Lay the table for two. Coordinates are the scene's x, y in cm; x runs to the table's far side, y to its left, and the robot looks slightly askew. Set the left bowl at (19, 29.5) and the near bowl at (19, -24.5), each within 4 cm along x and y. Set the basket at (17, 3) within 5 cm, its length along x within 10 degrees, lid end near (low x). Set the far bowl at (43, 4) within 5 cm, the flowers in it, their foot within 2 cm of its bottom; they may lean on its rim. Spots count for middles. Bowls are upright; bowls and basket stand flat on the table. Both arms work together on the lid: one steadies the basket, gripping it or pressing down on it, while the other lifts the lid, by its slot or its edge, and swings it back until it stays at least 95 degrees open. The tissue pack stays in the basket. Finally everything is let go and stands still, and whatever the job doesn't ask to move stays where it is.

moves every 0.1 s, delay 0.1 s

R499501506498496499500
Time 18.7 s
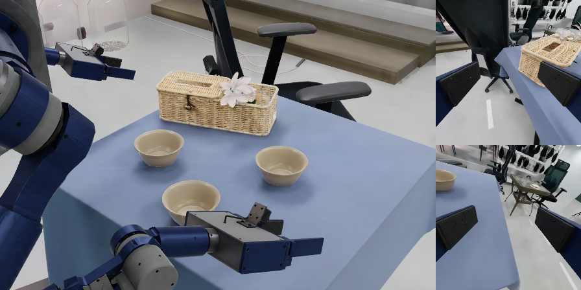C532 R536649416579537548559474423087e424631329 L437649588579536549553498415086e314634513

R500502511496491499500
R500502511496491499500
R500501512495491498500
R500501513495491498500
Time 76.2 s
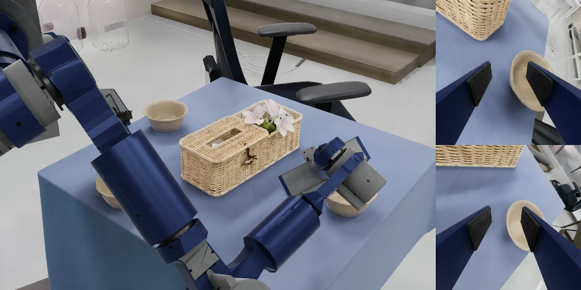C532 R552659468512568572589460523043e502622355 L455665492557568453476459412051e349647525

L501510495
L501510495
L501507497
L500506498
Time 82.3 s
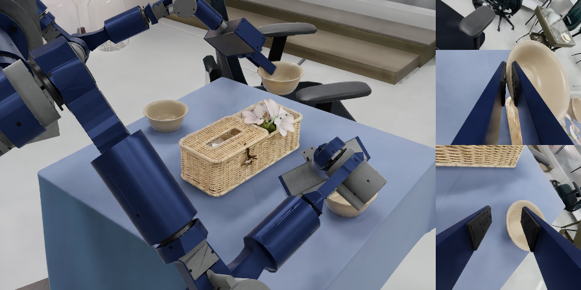C532 R552659468512568572589460523043e502622355 L538644573572567516554460426007e417616540

L513528513500491500495
L508519507500495500495
L506519505500496500495
L507525506500495500495
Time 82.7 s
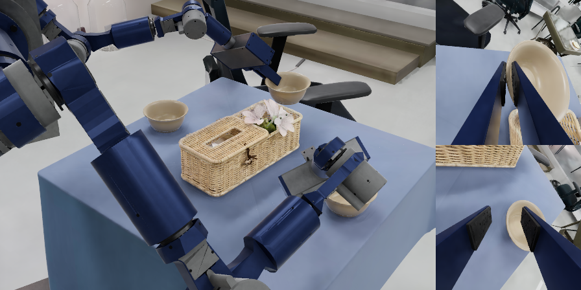C532 R552659468512568572589460523043e502622355 L542654577570567523561460432007e418614540

L506524506500496500495
L504519505
L504511503500499499495
L502510501
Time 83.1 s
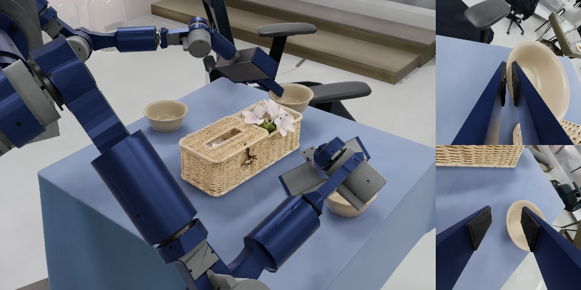C532 R552659468512568572589460523043e502622355 L543664578569567525563460434007e419612540

L501510501
L501509500
L500507500
L500506500
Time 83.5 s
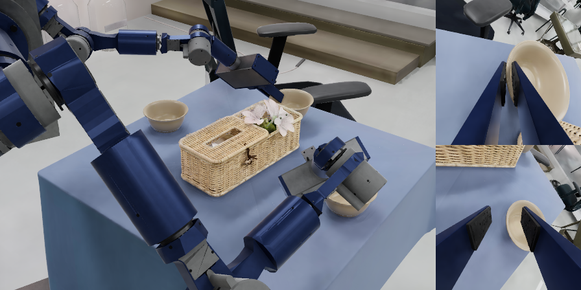C532 R552659468512568572589460523043e502622355 L543668578569567526563459434007e419612541

L501505500
L501505500
L501504500
L500504500500499500495
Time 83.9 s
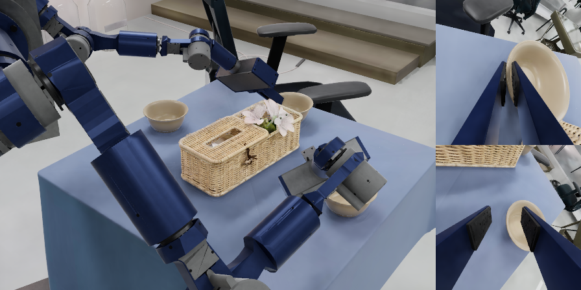C532 R552659468512568572589460523043e502622355 L543670578569567526564459434007e419612541

L500503500
L501501500500500500537
L500500500500500500537
L500500500500500500521
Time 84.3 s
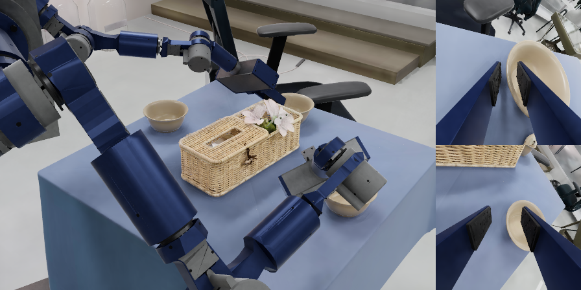C532 R552659468512568572589460523043e502622355 L544670579569567526564459435032e420611541

hold
hold
hold
hold
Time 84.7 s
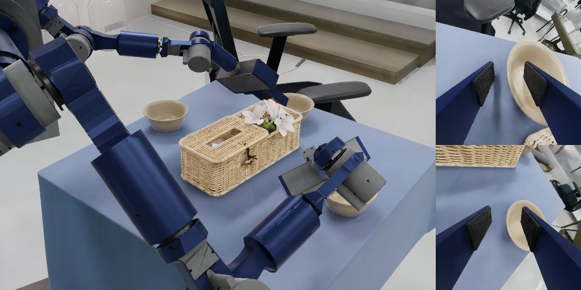C532 R552659468512568572589460523043e502622355 L544670579569567526564459435042e419612541

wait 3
L492485503
L484471506
L480468496501502501500
L482462486503506500500
L486467470505511499513
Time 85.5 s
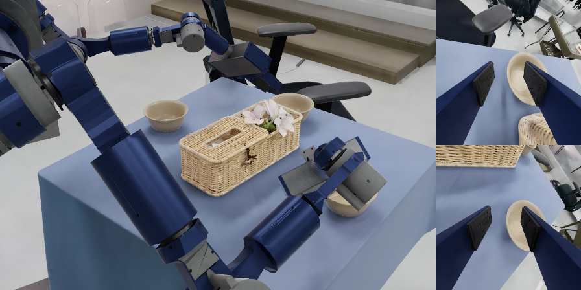C532 R552659468512568572589460523043e502622355 L537655578571566525561461431042e414619538

L490473460507514499513
L491475455507516500513
L492474457507516500509
L492474459507515499511
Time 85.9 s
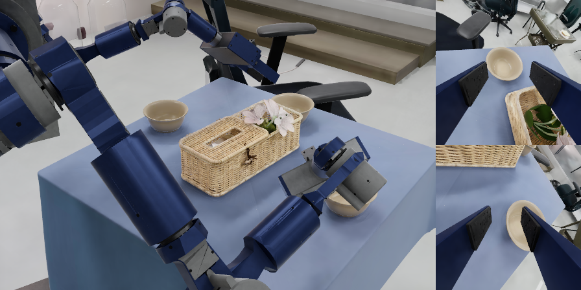C532 R552659468512568572589460523043e502622355 L533642560576563516543470415064e411623535

L492475460508514499508
L493479463507514500508
L494484468506513500506
L496490480504508499500
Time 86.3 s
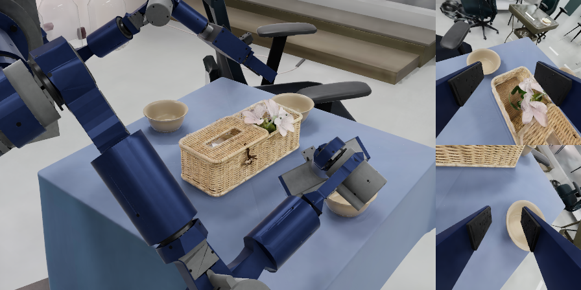C532 R552659468512568572589460523043e502622355 L531632543579561506523479405077e410625534

L497495484504508499500
L496496479506512500500
L495499478507514500500
L496503482507513499500
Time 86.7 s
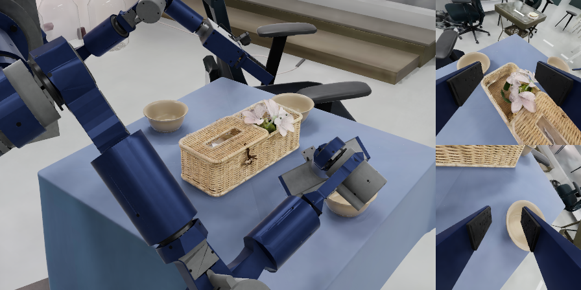C532 R552659468512568572589460523043e502622355 L529631536580561499510486402077e409625536

L498503488505509499500
L498502490504507500500e499501501
L498502491504507500500
L499502492503507500500
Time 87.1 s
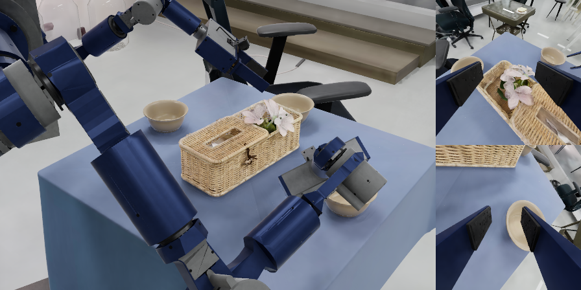C532 R552659468512568572589460523043e502622355 L528632530579560492494494400077e408626538

L499502493502505500500
L499502495502504500500
L499501496502504500500
L499501496502503499500
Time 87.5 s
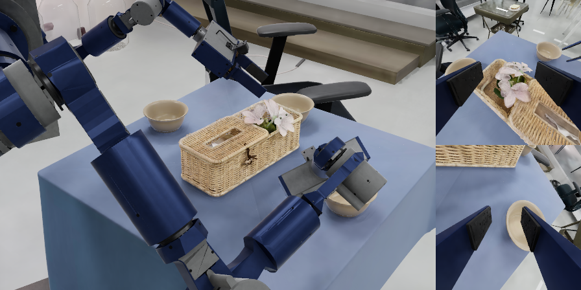C532 R552659468512568572589460523043e502622355 L527633527578561488487497401077e407626540

L499501495502503499500
L499501495501504500500
L499501497
hold
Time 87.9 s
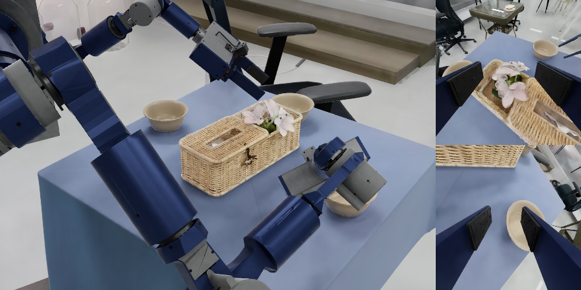C532 R552659468512568572589460523043e502622355 L527634525578561486483499401077e407626541

hold
hold
L507510501
L512518500501501500500
L510516500
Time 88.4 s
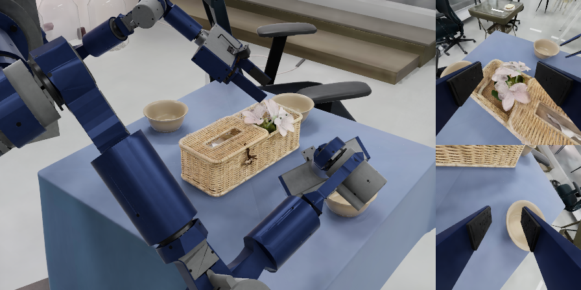C532 R552659468512568572589460523043e502622355 L529636526578561486482500402077e407626541

L507513499
L506511499
L505510500
L504508499
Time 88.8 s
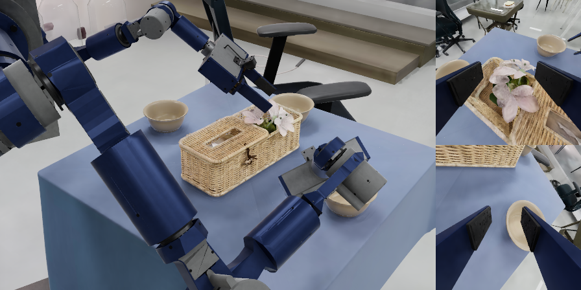C532 R552659468512568572589460523043e502622355 L532642526578561486482500402077e407626541

L503506499
L502505500
L502504500
L503504499
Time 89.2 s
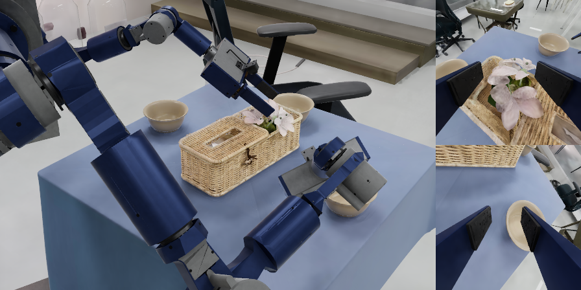C532 R552659468512568572589460523043e502622355 L533645525578561486482500402077e407626540

L503505499
L502504500
L501502500500500500495
L500500500500500500495
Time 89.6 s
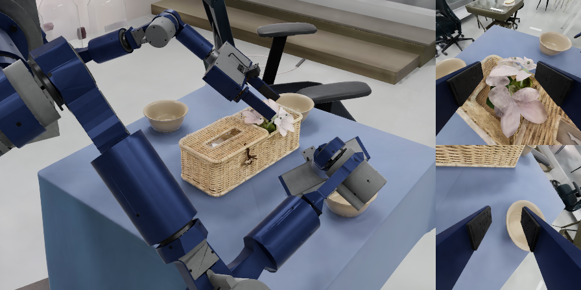C532 R552659468512568572589460523043e502622355 L534646525578561486482500402075e407626540

L500499500500500500492
L500500500500500500492
L500500500500500500492
L500500500500500500492
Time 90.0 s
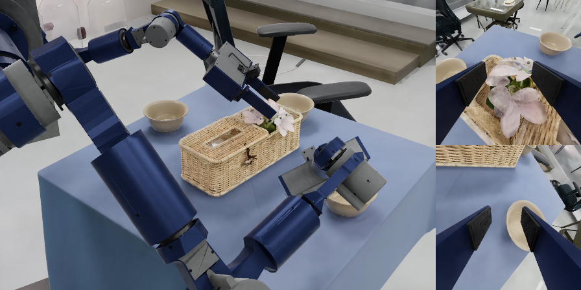C532 R552659468512568572589460523043e502622355 L534646525578561486482500402064e407626540

L500500500500500500492
L500500500500500500492
L500500500500500500492
L500500500500500500492
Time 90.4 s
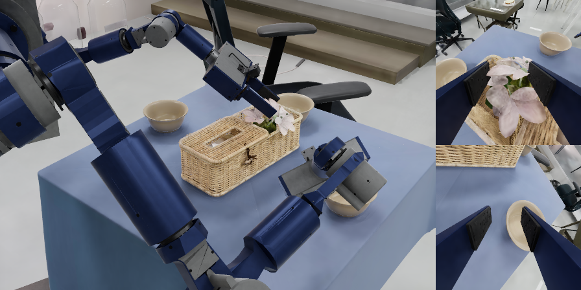C532 R552659468512568572589460523043e502622355 L534646525578561486482500402053e407626540

L500500500500500500492
L500500500500500500492
L500500500500500500492
L500500500500500500492
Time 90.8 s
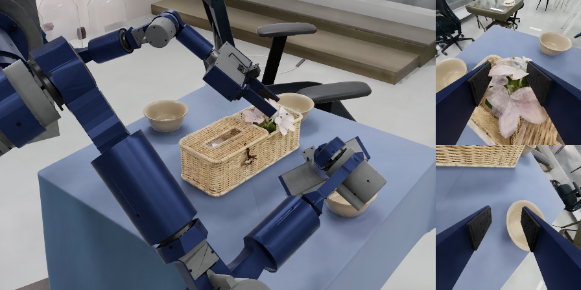C532 R552659468512568572589460523043e502622355 L534646525578561486482500402049e407626540

L500500500500500500495
L500500500500500500506
hold
hold
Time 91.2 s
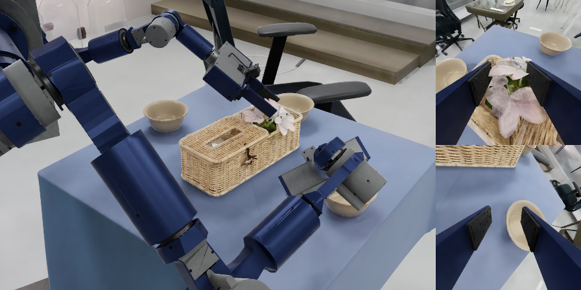C532 R552659468512568572589460523043e502622355 L534646525578561486482500402049e408626540

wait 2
L500483500
L500465500
L503453504
L505447508
L508448515
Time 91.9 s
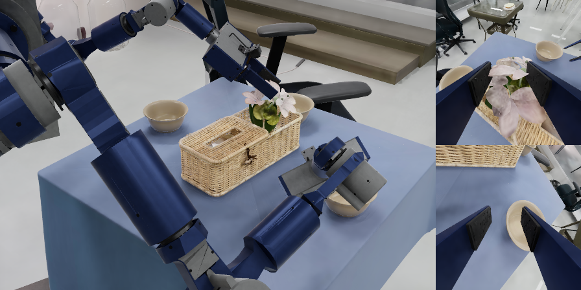C532 R552659468512568572589460523043e502622355 L535629527578561486482501402049e414619542

L512449520500498499500
L514464524
L514477527500498500500
L512485523
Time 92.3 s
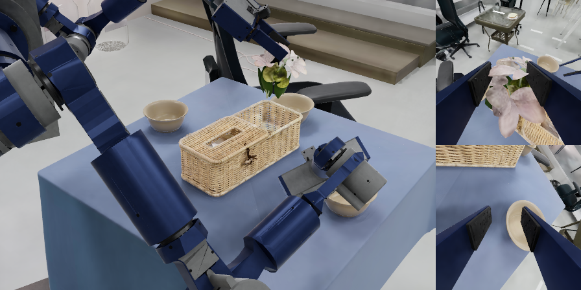C532 R552659468512568572589460523043e502622355 L540613537578561487484500401049e421608547

L511502521500498500500
L513515524500497500500
L510516520500497500500
L509517519
